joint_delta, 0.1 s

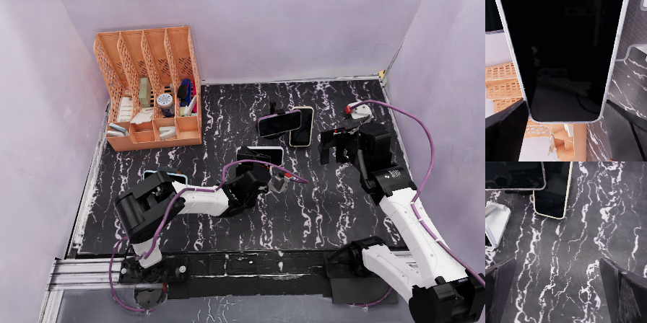R joints 13 52 46 -21 -1 0, 300 -237 223, 87 20 -45, 22 -98 1, 87. L joints -60 102 47 23 -43 65, 323 21 108, 90 -20 -39, -39 3 -92, 76. Camera -183 17 957, 50 1 -86, -2 -100 -3

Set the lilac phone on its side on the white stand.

R500500500500500500501 L511523491584511517459
